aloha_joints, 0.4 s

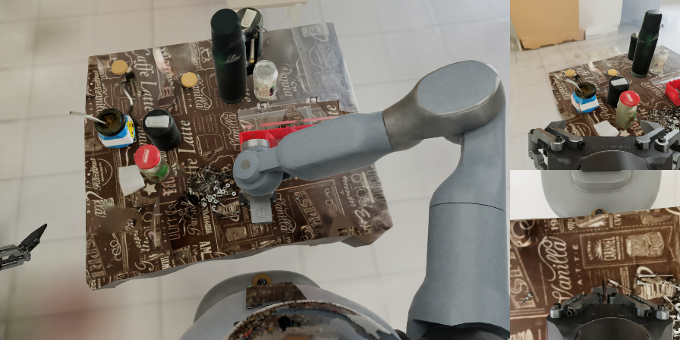R joints -149 -72 88 106 -9 0 -58, 328 -11 24, -1 0 -100, 2 100 0, 5. L joints 131 -51 -111 -123 -52 36 52, 298 443 305, 74 -33 -59, -40 -92 1, 103. Camera 118 20 962, 32 -4 -95, -12 -99 0
[2.288, -0.885, -1.943, -2.139, -0.915, 0.622, 0.912, 1.00, -2.602, -1.253, 1.538, 1.844, -0.154, -0.003, -1.015, 0.04]

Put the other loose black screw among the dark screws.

[2.288, -0.885, -1.943, -2.139, -0.915, 0.622, 0.912, 1.00, -2.505, -1.218, 1.602, 1.915, -0.073, 0.011, -1.082, 0.00]
